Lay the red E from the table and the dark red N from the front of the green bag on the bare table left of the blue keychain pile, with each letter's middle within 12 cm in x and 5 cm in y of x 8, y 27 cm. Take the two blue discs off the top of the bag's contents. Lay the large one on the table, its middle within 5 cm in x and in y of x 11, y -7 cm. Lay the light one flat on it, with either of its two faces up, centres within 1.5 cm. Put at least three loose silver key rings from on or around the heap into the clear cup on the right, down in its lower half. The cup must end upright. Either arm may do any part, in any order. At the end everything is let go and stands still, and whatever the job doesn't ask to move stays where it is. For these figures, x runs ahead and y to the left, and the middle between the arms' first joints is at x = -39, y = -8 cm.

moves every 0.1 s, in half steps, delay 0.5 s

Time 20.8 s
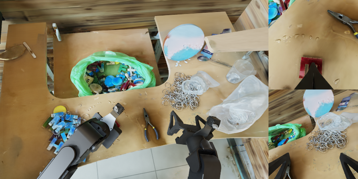C563 R558651304491536593595531498099e566666189 L498669298538583541575500433000e426648223

L497466514508500497500
L497470512508500499500
L499468512508502497500
L499468510508502497500
L497472512506500499500
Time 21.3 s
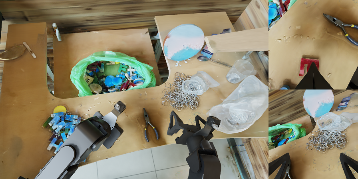C563 R558651304491536593595531498099e566666189 L499664297538583540575498434000e426646225

L499482508
L501490506
L500496502
hold
hold
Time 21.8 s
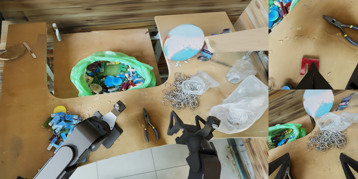C563 R558651304491536593595531498099e566666189 L499662298538582541574499433000e425645225

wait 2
L502498500e509508495
L502496500502504498500e526524481
L498502500502506496500e550546463
L499522490496506496500e570558449
L492536483494504497500e570556445
L483534490492498499500e548536459
L489526493494498501500e524518478
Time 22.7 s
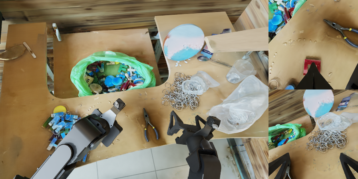C563 R558651304491536593595531498099e566666189 L497658300538581544573503432000e427647224

L498520496
L501518494
L499518492
L501518492
L501518494
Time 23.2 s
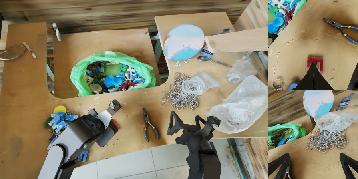C563 R558651304491536593595531498099e566666189 L496660299542580543571501430000e437654217

L501514494
L498508498
L498504498
hold
hold
hold
